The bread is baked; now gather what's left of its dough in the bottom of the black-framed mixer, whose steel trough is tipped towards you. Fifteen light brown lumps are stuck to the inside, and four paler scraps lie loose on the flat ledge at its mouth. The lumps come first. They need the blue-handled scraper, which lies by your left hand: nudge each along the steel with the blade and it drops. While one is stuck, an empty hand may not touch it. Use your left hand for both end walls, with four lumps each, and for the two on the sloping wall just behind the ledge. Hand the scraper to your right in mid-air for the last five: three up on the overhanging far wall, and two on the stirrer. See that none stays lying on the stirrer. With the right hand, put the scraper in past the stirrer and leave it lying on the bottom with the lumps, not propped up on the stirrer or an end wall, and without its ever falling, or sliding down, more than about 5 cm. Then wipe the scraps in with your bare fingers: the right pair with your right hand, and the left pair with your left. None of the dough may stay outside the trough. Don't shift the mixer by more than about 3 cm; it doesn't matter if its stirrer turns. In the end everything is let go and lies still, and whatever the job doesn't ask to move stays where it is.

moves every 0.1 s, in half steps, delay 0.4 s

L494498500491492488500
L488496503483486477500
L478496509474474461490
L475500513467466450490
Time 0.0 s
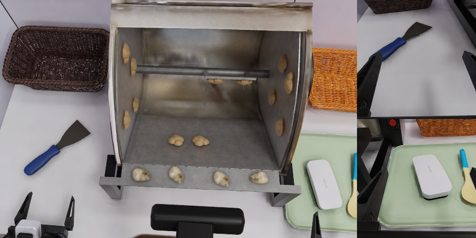C564 R595687282508506600600503492094 L428690294506512599599507493094

L471506520463460446487
L471512525461460444492
L471520529461458444488
L478524531461460444491
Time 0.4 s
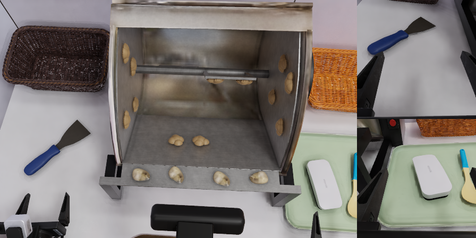C564 R595687282508506600600503492094 L425688295497522597599485506087

L476526533463456442488
L480526535463456442492
L480528537463456442488
L482530539463456442492
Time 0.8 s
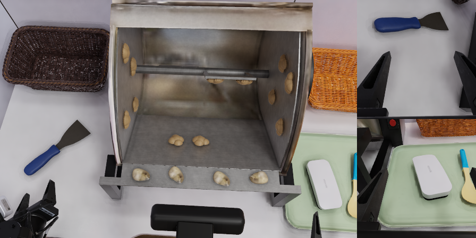C564 R595687282508506600600503492094 L419689299484546587579453539072

L480532539463452442488
L484532539463452442492
L484532539465452442495
L484532539465452442500
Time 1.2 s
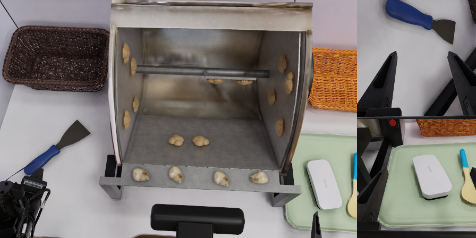C564 R595687282508506600600503492094 L416692304483566573544439566059

L484534539465452442500
L486534541465452442500
L486532539465452444500
L486532537467454446500
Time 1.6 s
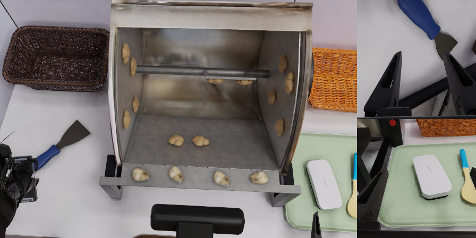C564 R595687282508506600600503492094 L413696312495586551487449585047

L487528529474464457500
L491524520480474467500
L497516510489486483500
L496510504494494492500
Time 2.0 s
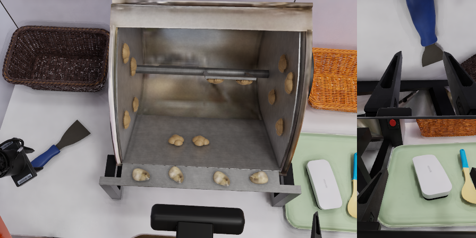C564 R595687282508506600600503492094 L411700319516592535443479580047

L500504502
hold
hold
hold
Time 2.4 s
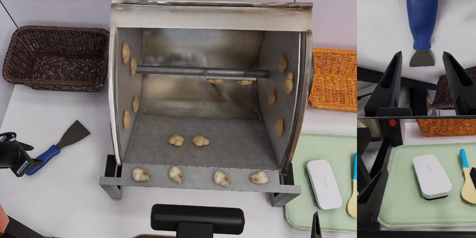C564 R595687282508506600600503492094 L410703323527592529430498571047

hold
L511518511500496500500
L519538521502494500500
L523546517
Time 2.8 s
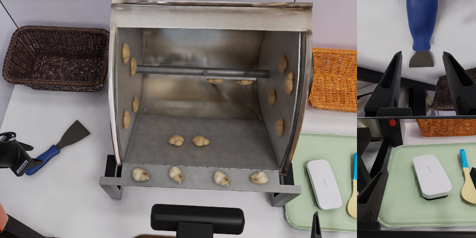C564 R595687282508506600600503492094 L409703323528592528429500571047

L519544511
L512532507
L510524505
L506512502498500500460
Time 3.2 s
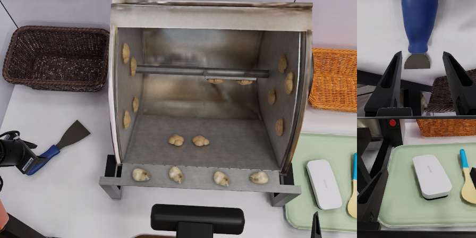C564 R595687282508506600600503492094 L411707326527591531427499568047

L504506500498500500460
L500502500500502502468
L502502500500502502474
L502502500500502502474
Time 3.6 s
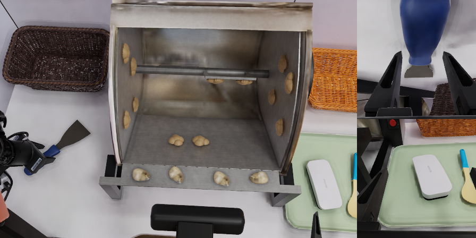C564 R595687282508506600600503492094 L413712327527591530427499568047

L502502500500502500474
hold
hold
hold
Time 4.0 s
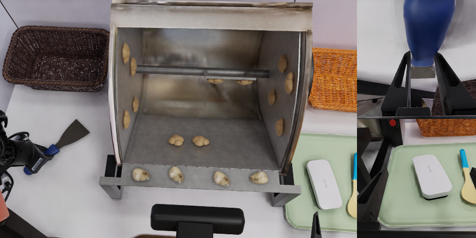C564 R595687282508506600600503492094 L413713327527591530427500568027

hold
L500480498
L500460498
L500440498508506510490
L502428498517516519490
L513404483526530531490
L519388475536542542490
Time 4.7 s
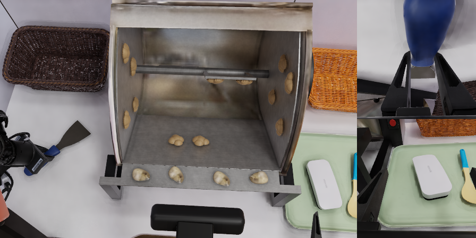C564 R595687282508506600600503492094 L414712326529592527427502569027

L526374469542546546490
L532370466544548546490
L536368466544548544490
L540370464546548542490
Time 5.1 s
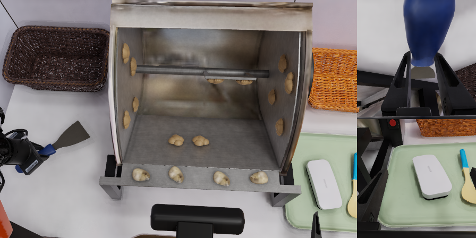C564 R595687282508506600600503492094 L414702324522593529436491577027

L546372464546550542490
L550376461546550540490
L560380465548556536490
L566384465548562534490
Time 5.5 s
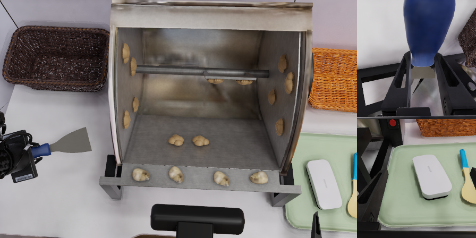C564 R595687282508506600600503492094 L420679317505588547479455587027

L581398474546566530490
L593410481543568524490
L614428490543570526490
L630436497546570530490
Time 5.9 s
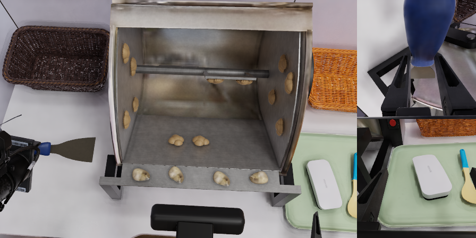C564 R595687282508506600600503492094 L429658312502574567525434571027

L648450500548568534490
L658464502548562538490
L649492506542548542490
L629508517542532542490
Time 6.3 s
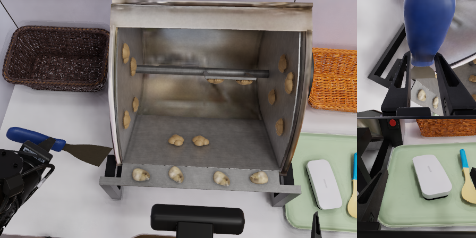C564 R595687282508506600600503492094 L441645310513559580557429543027

L613520526542522540490
L606526529542520538490
L579526524531514528490
L555524519521508521490
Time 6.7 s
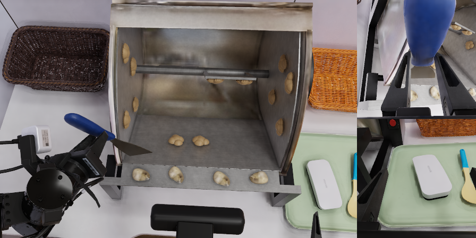C564 R595687282508506600600503492094 L470637312534534588584447488027

L529512513510504509490
L508500508
L498492504
L498490502
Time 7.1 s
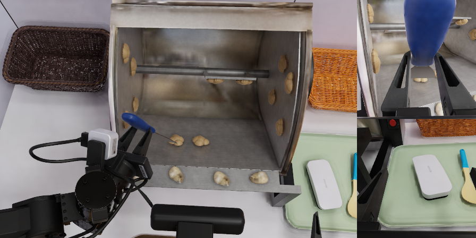C564 R595687282508506600600503492094 L488642317538520590591477466027

L498488502
L496488502
L498490502
L498494500
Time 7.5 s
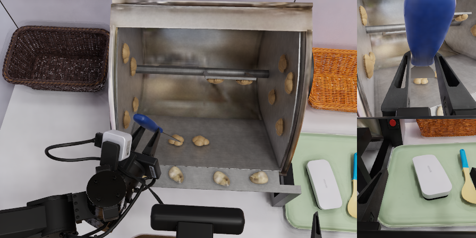C564 R595687282508506600600503492094 L491644318539519590592481465027

L498496500
hold
hold
hold
hold
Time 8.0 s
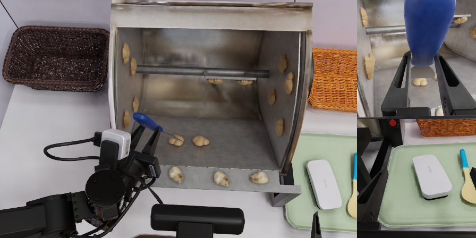C564 R595687282508506600600503492094 L491643318539519590591480465027

hold
L500522492498500500490
L497544484494502500490
L501560482494502500490
L505560484
L512548503
L519534521498500504490
L522528531498496506490
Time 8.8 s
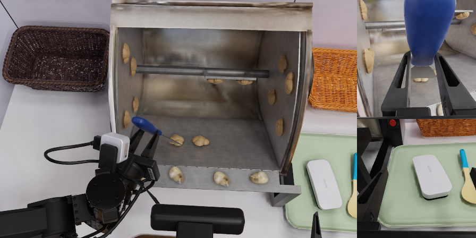C564 R595687282508506600600503492094 L490647317539520590591478465027

L522530533498496506490
L518500533
L510472536
L528462497501516490490
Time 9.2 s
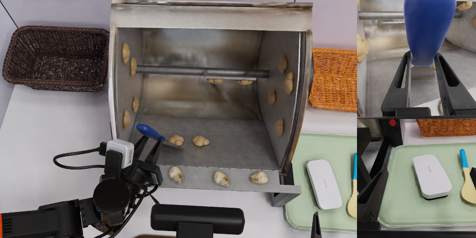C564 R595687282508506600600503492094 L492654318540520590591477465027

L548468454503534476490
L538510452503524484490
L519542473502508496490
L520548499
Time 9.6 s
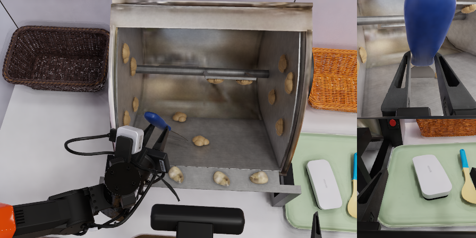C564 R595687282508506600600503492094 L496652323541520589590478464027

L529538517498498506490
L531528526498496506490
L532528530498496506490
L522504533498498506490
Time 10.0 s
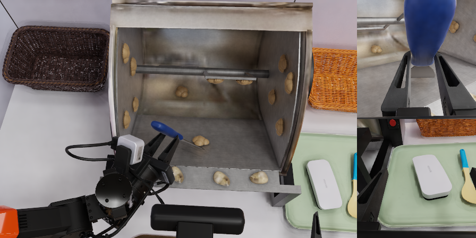C564 R595687282508506600600503492094 L501652317553514583582470452027

L514474533
L515466511510508505490
L523474489522518509490
L538484466537530516490
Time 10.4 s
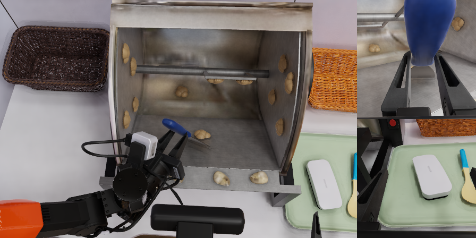C564 R595687282508506600600503492094 L506656321552515584584471453027

L550484453547536522490
L555490445551540521490
L557496445551542521490
L553502447551540523490
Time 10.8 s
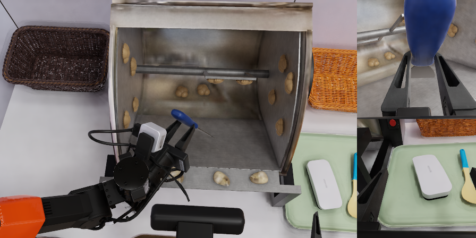C564 R595687282508506600600503492094 L509650323556511582582479447027

L551504449551538523490
L548504452553538521490
L546506454555538521490
L542508460555536519490
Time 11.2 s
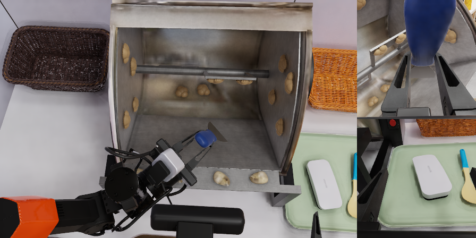C564 R595687282508506600600503492094 L520645311580491560560522423027

L540508462555536519490
L538512466553534519490
L536512468551532517490
L529510478539526512490
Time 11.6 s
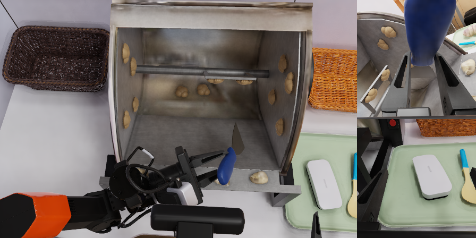C564 R595687282508506600600503492094 L529644300594486533534557425027

L521510487526518509490
L514510497514508505490
L508508502
L504508502
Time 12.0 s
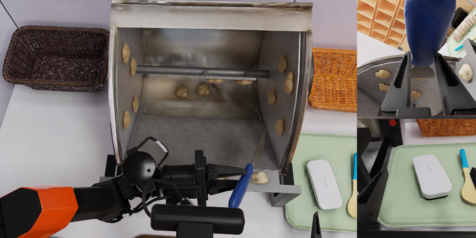C564 R595687282508506600600503492094 L536645291600492499507588453027

L504508502
L504506502
L502506502
L502504500
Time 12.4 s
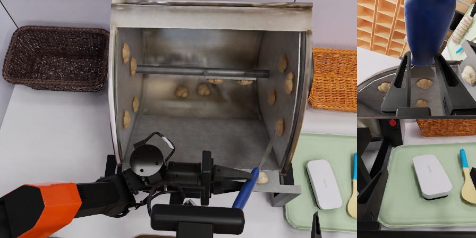C564 R595687282508506600600503492094 L538645290600495493502592462027

hold
hold
hold
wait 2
L510506503498500498490
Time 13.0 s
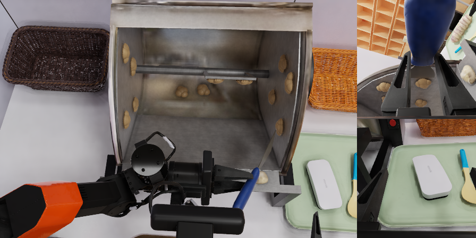C564 R595687282508506600600503492094 L538646290600495493502592461027

L520512505498500496490
L541516512
L555518517
L539520526
L520528533
L506526540
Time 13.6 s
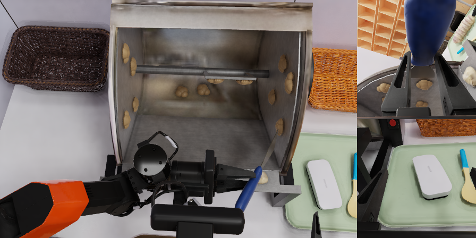C564 R595687282508506600600503492094 L540646290599493493503592462027

L504522544
L477512529
L451508519
L470502534494492502490
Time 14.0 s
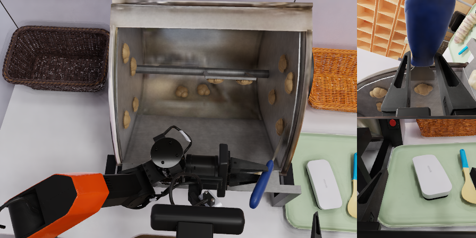C564 R595687282508506600600503492094 L547649295599493492503592461027

L499490556490484503490
L518494569488482505490
L522506571488484507490
L537514552492490506490
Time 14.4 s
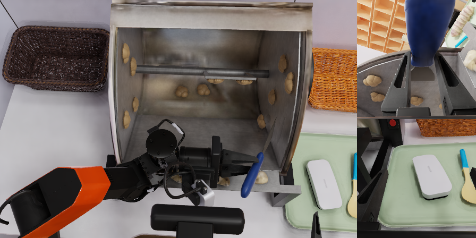C564 R595687282508506600600503492094 L543653300600495493502592460027

L550516534496496502490
L539520528496496502490
L526528531496494506490
L514526533496494506490
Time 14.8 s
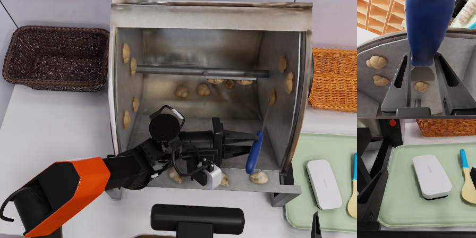C564 R595687282508506600600503492094 L545651312600497503504589455027

L512520535496494504490
L481512527
L451510515
L453470486504504498490
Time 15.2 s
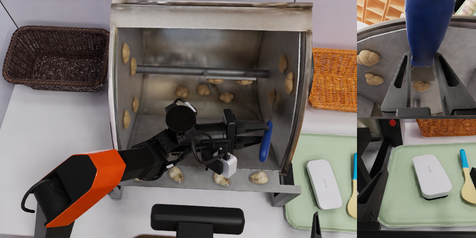C564 R595687282508506600600503492094 L551654318600499507504588453027

L468422466510508492490
L478394453511512487490
L481394445511512489490
L481398445511512489490
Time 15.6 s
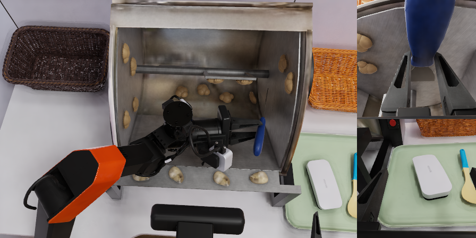C564 R595687282508506600600503492094 L548658322600503509501587452027

L481398445511514489490
L479400447511514489490
L479402447511512489490
L507438472508508494490
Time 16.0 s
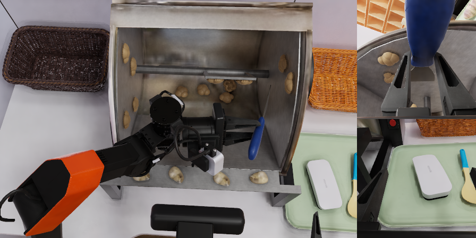C564 R595687282508506600600503492094 L544644315600499502502590456027

L536472496504504496490
L533506520
L522530535
L510528542
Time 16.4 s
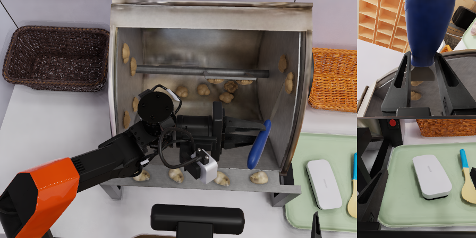C564 R595687282508506600600503492094 L542627306600494493503593462027

L504520546
L477512529
L451508519
L469502530494492502490
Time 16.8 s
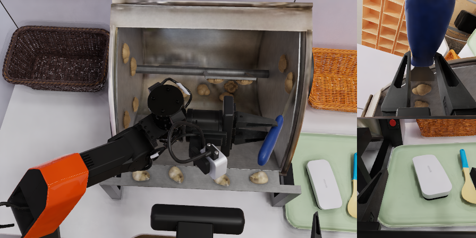C564 R595687282508506600600503492094 L547627308599493491503593463027

L496486548492484502490
L530494543494490502490
L552510529
L542528532
